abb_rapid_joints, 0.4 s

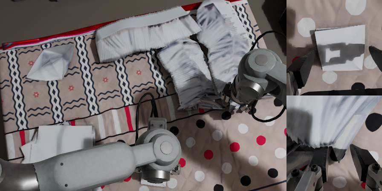R joints -26 32 -27 96 148 -7 76, 413 -313 21, 0 0 -100, -75 -66 0, 34. L joints -6 -75 77 -98 -144 20 -69, 316 -45 11, 0 0 -100, -39 -92 0, 80. Camera 150 42 1137, 32 -11 -94, -32 -95 0
T_ROB_R: MoveAbsJ [-26.3,32.1,-26.6,96.0,148.1,-6.7,76.0], vmax, fine, tool0;
T_ROB_R: g_MoveTo 33.9;
T_ROB_L: MoveAbsJ [-5.9,-75.5,77.1,-97.9,-144.1,20.3,-69.4], vmax, fine, tool0;
T_ROB_L: g_MoveTo 79.9;

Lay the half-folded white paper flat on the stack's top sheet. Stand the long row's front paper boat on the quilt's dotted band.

T_ROB_R: MoveAbsJ [-26.0,32.0,-26.8,95.7,148.5,-6.5,75.8], vmax, fine, tool0;
T_ROB_R: g_MoveTo 25.2;
T_ROB_L: MoveAbsJ [-5.8,-75.6,77.2,-97.8,-143.8,20.1,-69.3], vmax, fine, tool0;
T_ROB_L: g_MoveTo 71.6;
